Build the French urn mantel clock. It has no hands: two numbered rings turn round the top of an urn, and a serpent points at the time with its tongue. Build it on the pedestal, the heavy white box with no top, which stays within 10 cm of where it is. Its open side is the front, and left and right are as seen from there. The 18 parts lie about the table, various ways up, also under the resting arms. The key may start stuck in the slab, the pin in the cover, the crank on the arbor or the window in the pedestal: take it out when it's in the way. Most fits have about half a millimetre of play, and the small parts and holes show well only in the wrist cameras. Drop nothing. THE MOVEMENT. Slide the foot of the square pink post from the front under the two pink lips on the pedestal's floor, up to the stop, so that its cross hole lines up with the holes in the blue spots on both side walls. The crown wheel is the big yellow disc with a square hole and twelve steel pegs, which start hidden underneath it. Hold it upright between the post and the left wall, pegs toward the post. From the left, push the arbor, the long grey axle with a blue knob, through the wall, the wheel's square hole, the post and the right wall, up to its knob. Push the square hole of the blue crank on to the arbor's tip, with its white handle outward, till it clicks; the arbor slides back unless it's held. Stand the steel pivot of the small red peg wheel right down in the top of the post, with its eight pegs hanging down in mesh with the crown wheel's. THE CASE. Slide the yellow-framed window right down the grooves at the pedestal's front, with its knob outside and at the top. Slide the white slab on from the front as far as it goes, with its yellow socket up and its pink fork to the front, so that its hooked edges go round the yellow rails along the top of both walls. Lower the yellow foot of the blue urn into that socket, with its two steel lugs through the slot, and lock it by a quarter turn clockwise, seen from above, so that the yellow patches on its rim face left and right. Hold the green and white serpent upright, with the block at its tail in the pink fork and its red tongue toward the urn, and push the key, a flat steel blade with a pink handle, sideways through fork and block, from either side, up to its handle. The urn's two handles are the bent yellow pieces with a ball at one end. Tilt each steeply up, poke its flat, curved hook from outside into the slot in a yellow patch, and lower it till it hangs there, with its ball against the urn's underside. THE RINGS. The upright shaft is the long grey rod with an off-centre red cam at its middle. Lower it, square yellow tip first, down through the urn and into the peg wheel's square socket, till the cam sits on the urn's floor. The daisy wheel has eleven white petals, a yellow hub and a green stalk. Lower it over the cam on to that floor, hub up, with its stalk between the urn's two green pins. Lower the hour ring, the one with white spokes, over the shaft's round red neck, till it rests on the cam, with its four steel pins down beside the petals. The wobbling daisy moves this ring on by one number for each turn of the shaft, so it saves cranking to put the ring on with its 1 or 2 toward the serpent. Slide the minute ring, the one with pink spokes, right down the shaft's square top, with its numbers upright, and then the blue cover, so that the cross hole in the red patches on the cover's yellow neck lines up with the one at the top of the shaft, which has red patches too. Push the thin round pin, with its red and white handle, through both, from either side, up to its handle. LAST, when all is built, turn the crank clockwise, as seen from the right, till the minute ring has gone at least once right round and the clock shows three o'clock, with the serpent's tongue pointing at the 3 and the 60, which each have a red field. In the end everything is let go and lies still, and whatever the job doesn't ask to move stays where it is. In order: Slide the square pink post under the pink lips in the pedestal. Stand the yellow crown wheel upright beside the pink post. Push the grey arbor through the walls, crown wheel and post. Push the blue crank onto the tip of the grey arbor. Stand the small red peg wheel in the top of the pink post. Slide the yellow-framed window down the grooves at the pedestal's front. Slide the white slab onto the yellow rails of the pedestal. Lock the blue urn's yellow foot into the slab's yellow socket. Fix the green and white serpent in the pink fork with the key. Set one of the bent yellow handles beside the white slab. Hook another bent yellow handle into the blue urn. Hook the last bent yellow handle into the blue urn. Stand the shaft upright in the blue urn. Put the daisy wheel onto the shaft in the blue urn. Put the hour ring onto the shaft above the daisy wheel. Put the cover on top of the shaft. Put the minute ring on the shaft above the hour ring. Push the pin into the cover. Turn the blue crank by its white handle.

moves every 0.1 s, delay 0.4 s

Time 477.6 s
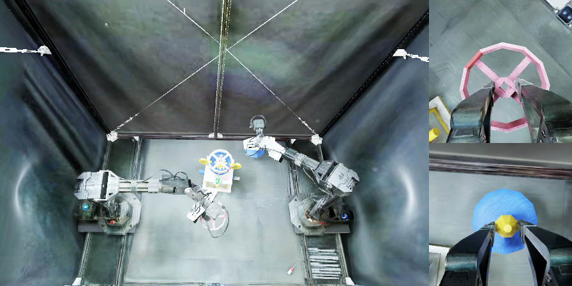C563 R561782393504589545599491509026 L509766297547581464438501422023

L519462525501492498490
L514472519501494498490
L512471521501493498490
L512468524501492499490
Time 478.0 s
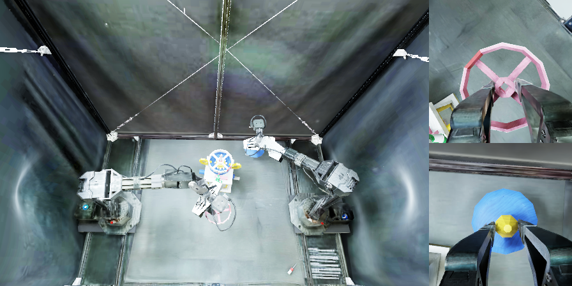C563 R560782394504589546599491510026 L514757302549581467442502418023

L513463531501490499490
L510472524501493498490
L508473525501492498490
L506471528501490499490
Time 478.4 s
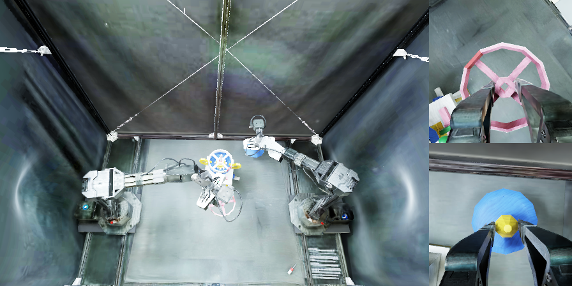C563 R560782394504589546599491510026 L517750307551581471448502415023

L506466534501489499490
L505473527501492498490
L503477528501491498490
L501475532502489499490
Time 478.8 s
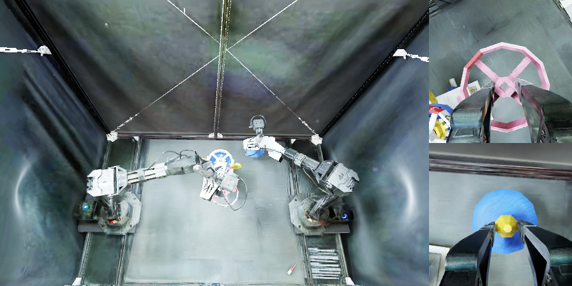C563 R560782394504589546599491510026 L520740317552582476456502410023

L500472538502487499490
L500478529502490498490
L499484531501490499490
L498488535500489500490
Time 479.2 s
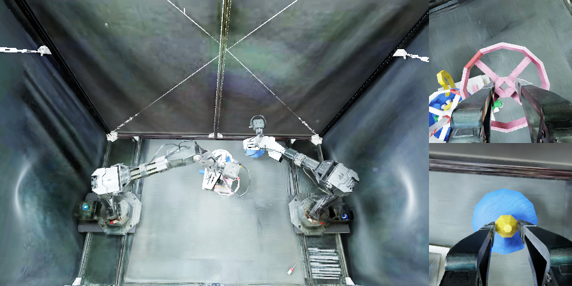C563 R560782394504589546599491510026 L521734325553583482465502407023

L496489540500488500490
L496489532501490499490
L497494526501492499490
L498497520501494499490
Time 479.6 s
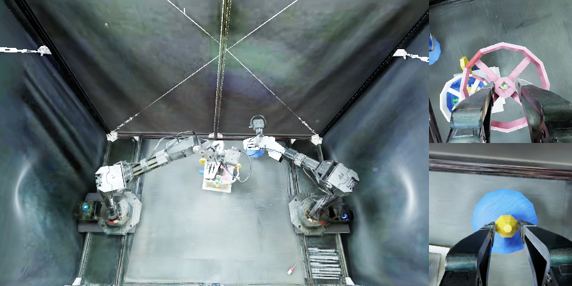C563 R560782394504589546599491510026 L520729336553584490477502403023

L498499520500495500490
L498498519500495499490
L499498516500496499490
L500496513500496498490
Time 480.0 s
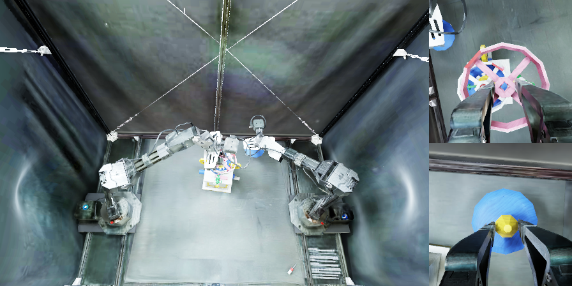C563 R560782394504589546599491510026 L518729346552585494487502401023

L500495511501497498490
L500495511501497498490
L500496510500497499490
L500495511501497498490
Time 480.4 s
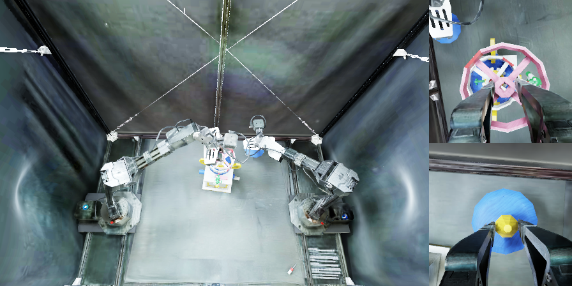C563 R560782394504589546599491510026 L517732352550586496491501400023

L500494509501497498490
L501493507501498498490
L501492504
L502492503501499497490
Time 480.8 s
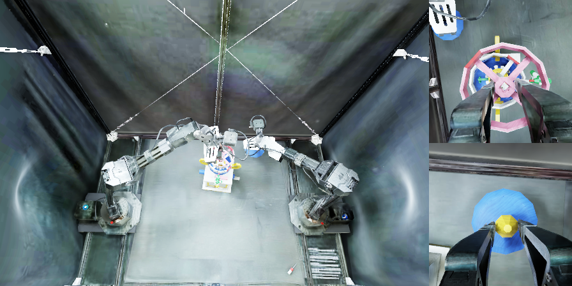C563 R560782394504589546599491510026 L517733355550587497493500400023

L501492503501498497490
L501491503501498497490
L500492502
L500493501
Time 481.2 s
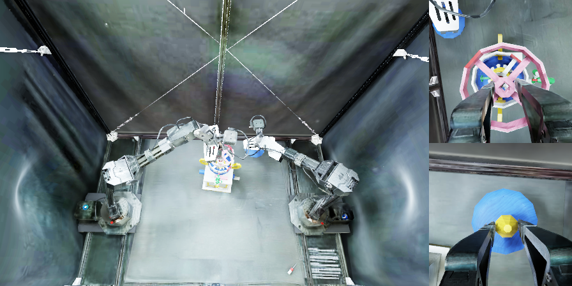C563 R560782394504589546599491510026 L517734356549587497494500400023

L500493500
L499493500
L499494500
L499497500
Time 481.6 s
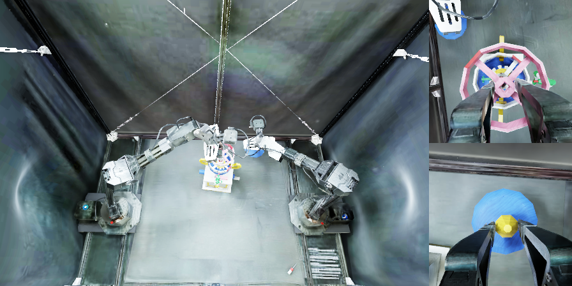C563 R560782394504589546599491510026 L517733356550587498495500400023

hold
hold
hold
hold
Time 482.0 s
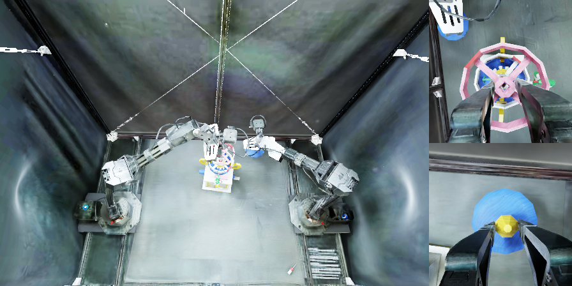C563 R560782394504589546599491510026 L517732357551586498495501400023

hold
L500503501
L500507501
L500510500
L500512500
L500510499
L499508500
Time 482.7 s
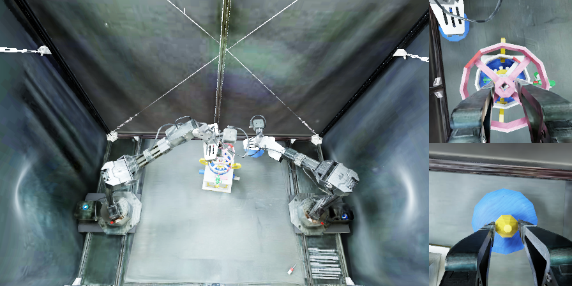C563 R560782394504589546599491510026 L517731357552585499496501400023

L499505499
L500505499
L500505499
L499505498
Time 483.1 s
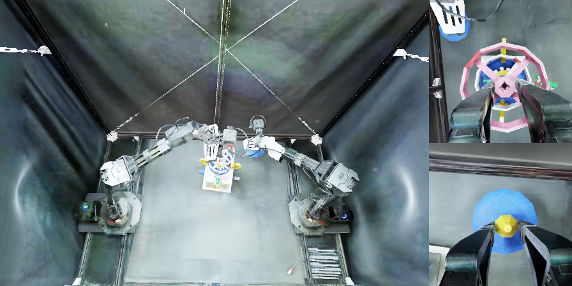C563 R560782394504589546599491510026 L517733357552585499497501400023

L500502499
hold
hold
hold
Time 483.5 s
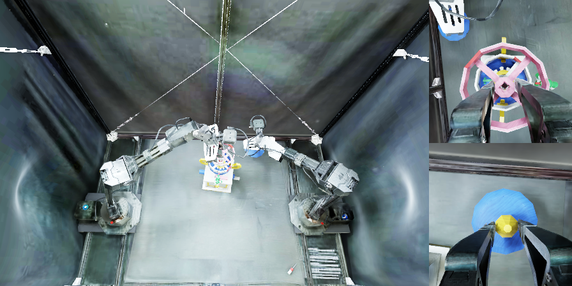C563 R560782394504589546599491510026 L517734357552586499496501400023

hold
L500501499
L501502500
L500502500
L500503500
L500505500
L500503499
L499502500
L499502500
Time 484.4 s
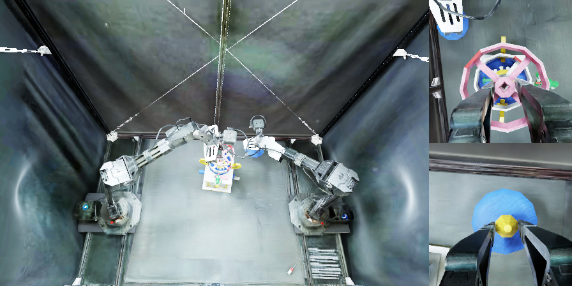C563 R560782394504589546599491510026 L517734357551586499496501400023

L499502500
L500502499
L500503501
L499503500
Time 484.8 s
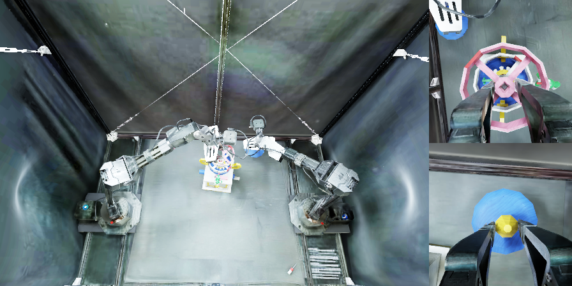C563 R560782394504589546599491510026 L517736357551586498496501400023

L499502499
hold
hold
hold
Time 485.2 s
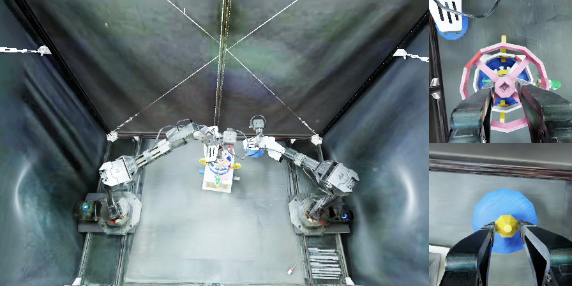C563 R560782394504589546599491510026 L517736357551586499496501400023

L500502500
L500504500
L500506500
L499505500
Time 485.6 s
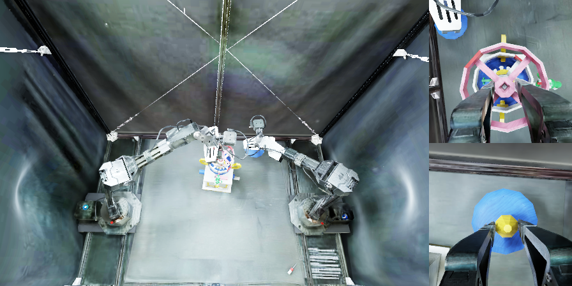C563 R560782394504589546599491510026 L517737357551586498496501400023

L500505500
L500505500
L500506500
L500508500
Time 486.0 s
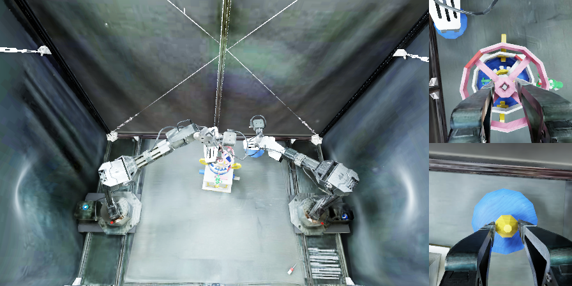C563 R560782394504589546599491510026 L517738357551586499496501400023

L500510500
L500511500
L499511500
L500511500
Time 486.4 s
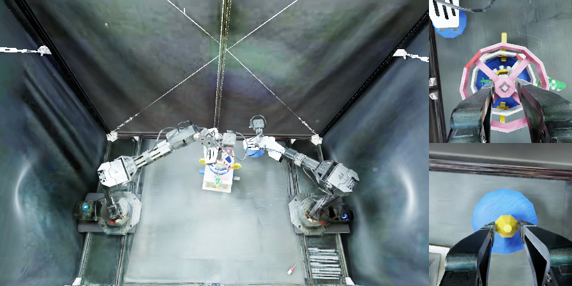C563 R560782394504589546599491510026 L517741357551586499496501400023

L500508499
L500507500
L500507500
L500505500
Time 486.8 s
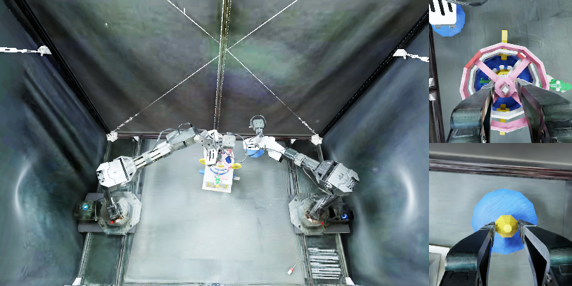C563 R560782394504589546599491510026 L517744357551586499496501400023

L500504500
L500504500
L501505499
L500505500
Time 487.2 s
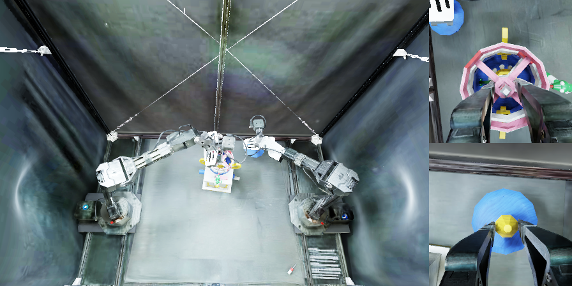C563 R560782394504589546599491510026 L517747357551586499496501400023

L500504499
hold
hold
hold
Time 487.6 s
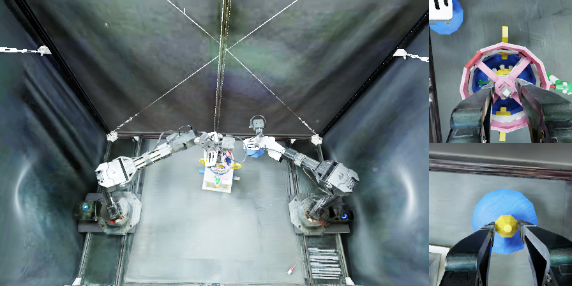C563 R560782394504589546599491510026 L517749357551586499496501400023

hold
L500501499500501501514
L501501500500501500510
L501500500500501500506
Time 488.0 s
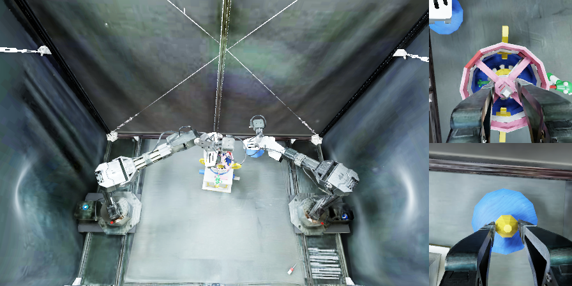C563 R560782394504589546599491510026 L517749357552586499496501400023

hold
hold
hold
L501494501
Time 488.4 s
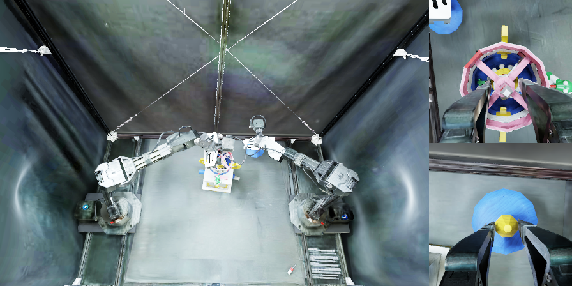C563 R560782394504589546599491510026 L517749357551586498495501400033

L502486500
R492487501500496501490 L501483501
R485474502499492501490 L500482502
R483472502500492502490 L501486502
R478461501500490503490 L500479503
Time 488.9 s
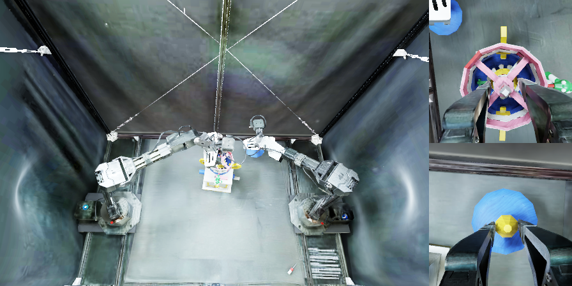C563 R560782394504589546599491510026 L517748357552586498495501400033

R472449499499485504490 L501471502
R472446497500484505490 L495479504498501499500
R475450494500486506490 L488491504497504497500
R479453493500487505490 L485498507495505495500
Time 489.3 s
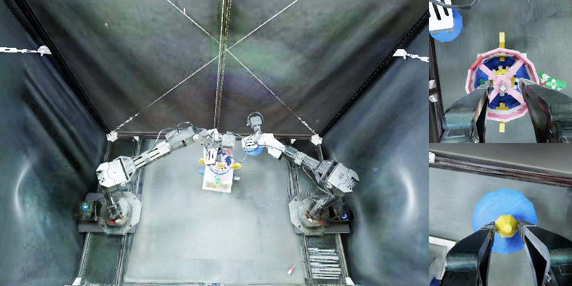C563 R557777394501589545598491517026 L517741356552585498493501400033

R480454492501486505490 L479496507495506492500
R482454490501486505490 L477494505495507489500
R483456490501486506490 L478493504495506489500
R484456488502485506490 L478493505495504487500
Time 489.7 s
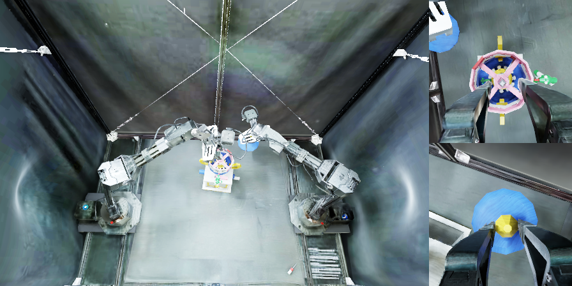C563 R548763393490590542593493535026 L516735356553585495490500400033

R483455486502484505490 L477492504495504485500
R487461487502487505490 L480494503496503487500
R485462484502485505490 L478494504496501486500
R483462482502483505490 L475495504497500483500
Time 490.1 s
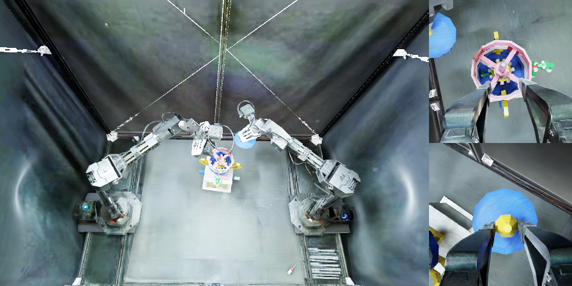C563 R542748389479590539584497553026 L508733359562577484480496402033

R486468485502487504490 L480496504497499487500
R484470483502486504490 L477503506496496487500
R482470479502482503490 L472509505496495484500
R479474477501480503490 L468516505495492485500
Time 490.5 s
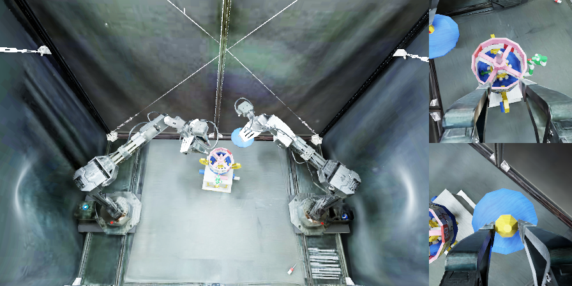C563 R537737385469588535573498568026 L501730360574564479474498403033

R477480476500480502490 L467524505493490487500
R481487482500486502490 L477523501494492491500
R478491479500485501490 L488514500495495496500
R474493476500481501490 L497507498496498498500
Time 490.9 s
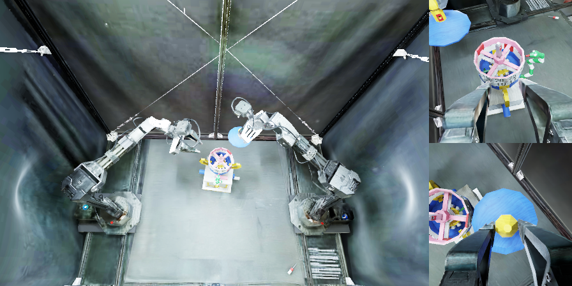C563 R532727379460586531558498581026 L492731362585549481477502403033

R472497472499480500490 L499505498
R474499474499482500490 L499505499
R478501478499485500490 L500504500
R485499486499491501490 L500503500
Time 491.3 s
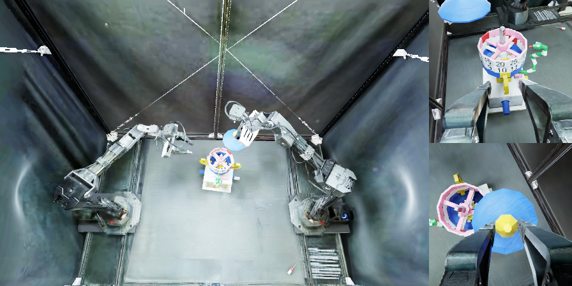C563 R525723371454586523540497592026 L484736363591540487485500401033

R488499488499493501490 L500504500
R490498488499493501490 L500503501
R490499488499493501490 L500503501
R490499488499493501490 L500503501
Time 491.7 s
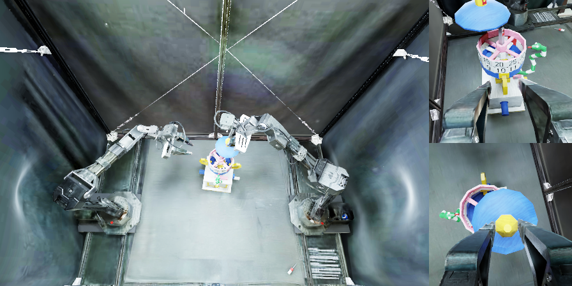C563 R518723363452587513521497598026 L484736363591539486486499401033

R491499490499494501490
R491499490499495501490
R492498490499495501490
R492498491499495501490
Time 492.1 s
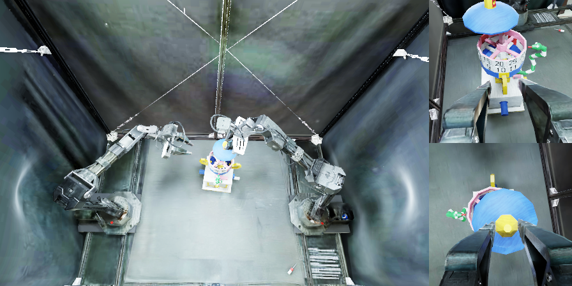C563 R515724360452587510514497599026 L484736363591539486486498401033

R494499493499496501490
R496498495499497501490
R498496497
R498496497
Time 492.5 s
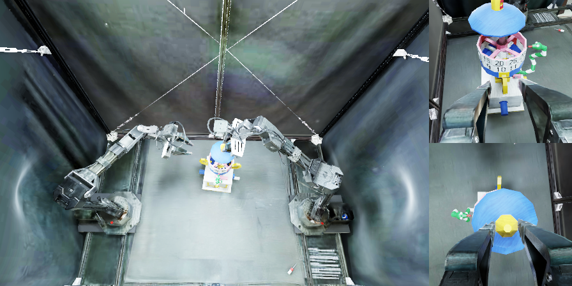C563 R513724357452587506508497600026 L484737363591539486486498401033

R498497497
R498497498
R498498499
hold
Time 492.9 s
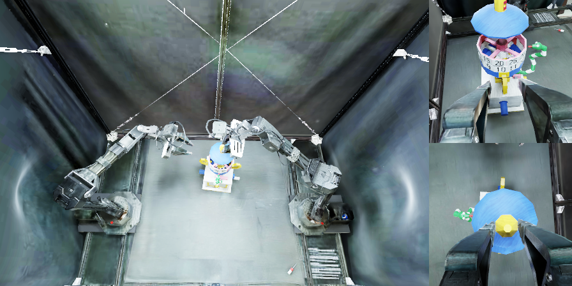C563 R512724356452588505505497600026 L484737363591539486486498401033

hold
hold
hold
R500502500
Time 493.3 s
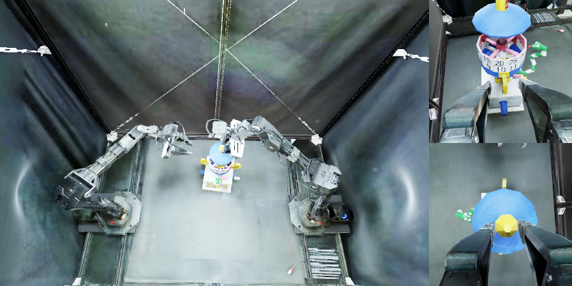C563 R512724356451587504505498600026 L484737363591539486486498401033

R500505500
R501508501
R502508500500501501490
R503504499
R503498498
R503498498
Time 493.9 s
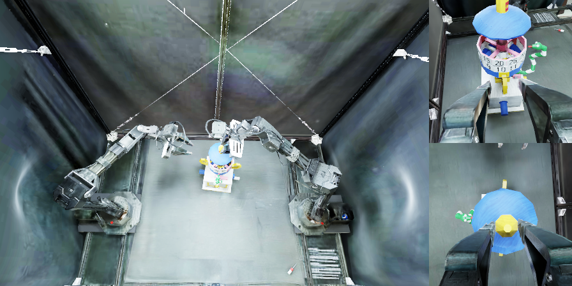C563 R511724356451587504504498600026 L484737363591539486486498401033

R503499499
R503498499
R504498499
R503499499
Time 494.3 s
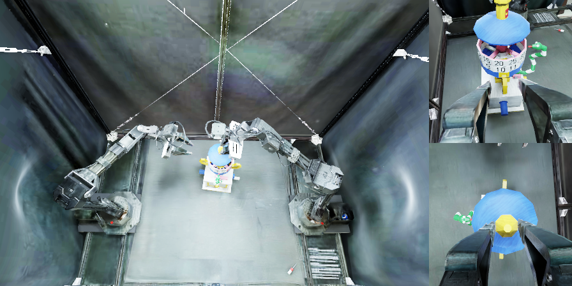C563 R511727356450587504505498600026 L484737363591539486486498401033

R502498499
R501498501
hold
hold
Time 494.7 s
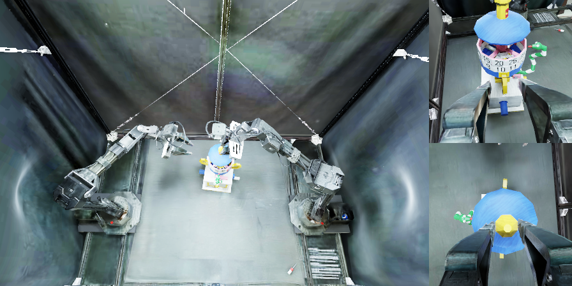C563 R511727356450587504505498600026 L484737363591539486486498401033

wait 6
R500500500
R500502500
R500503500
R500503500
R501505500
R500504499
R501503500
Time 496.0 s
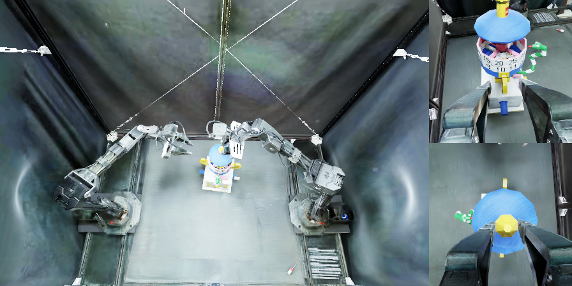C563 R512726356450587504505498600026 L484737363591539486486498401033

R501503499
R501504499
R501504499
R501505499
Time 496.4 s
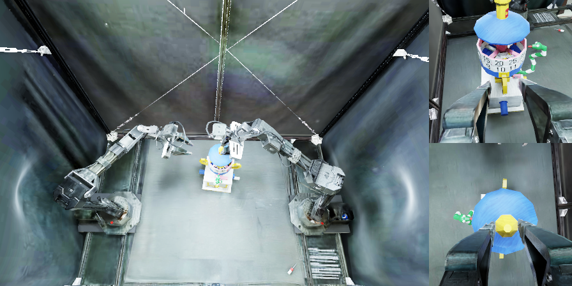C563 R511727356450587504505498600026 L484737363591539486486498401033

R501505499
R500504499
R500503500
R500504500
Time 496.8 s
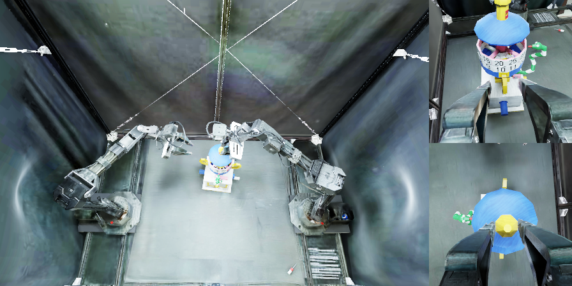C563 R512728356450586504505498600026 L484737363591539486486498401033

R500504500
R501503500
R501501500
hold
hold
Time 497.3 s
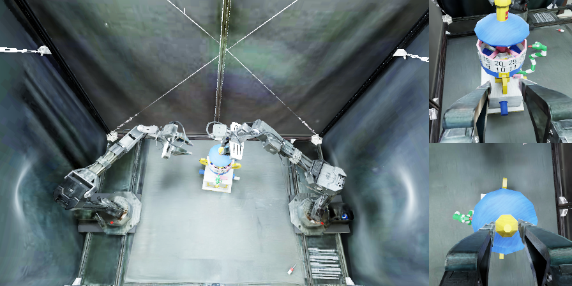C563 R512728356450586504505498600026 L484737363591539486486498401033

hold
R500501500501500500506
R500503500
R500505499
R499505499
R499506500
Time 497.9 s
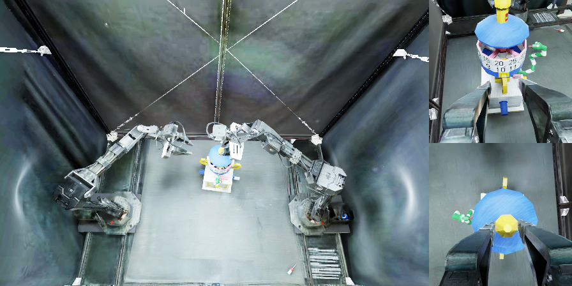C563 R512729356450587504505498600026 L484737363591539486486498401033

R499507499
R499508499
R499509499
R499509500
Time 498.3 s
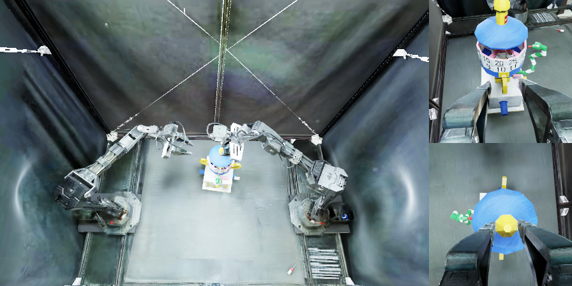C563 R512730356450587505505498600026 L484737363591539486486498401033

R499509499
R499506499
R499506498
R499505499
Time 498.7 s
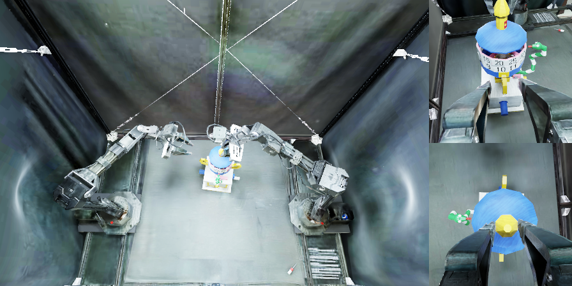C563 R512733356450587505505498600026 L484737363591539486486498401033

R499505499
R499506500
R499504499
R499502499
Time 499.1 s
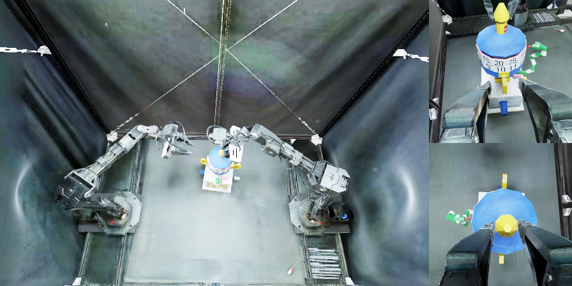C563 R512735356450587505506498600026 L484737363591539486486498401033

R499503499
R499502499
hold
R499502499
